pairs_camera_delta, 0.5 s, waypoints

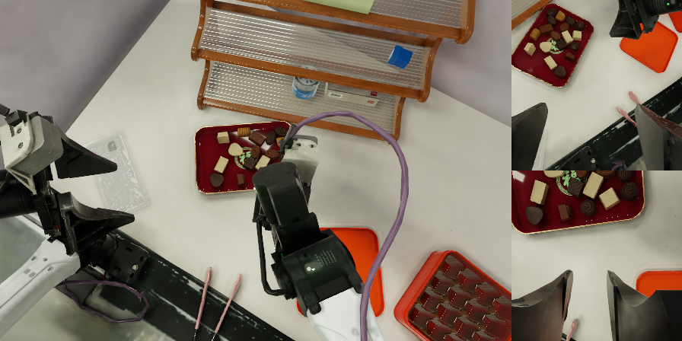R 33 53 610, -8 -40 91, 99 8 12, 32. L -193 27 451, 84 -19 51, 46 76 -46, 86. Camera 761, 0 -27 -96

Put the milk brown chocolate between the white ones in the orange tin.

R: position x=-63 y=-45 z=+99 rotation rx=-14.5 ry=+4.8 rz=-13.6 grip=-1 | L: position x=+0 y=+0 z=+0 rotation rx=+0.0 ry=+0.2 rz=+0.2
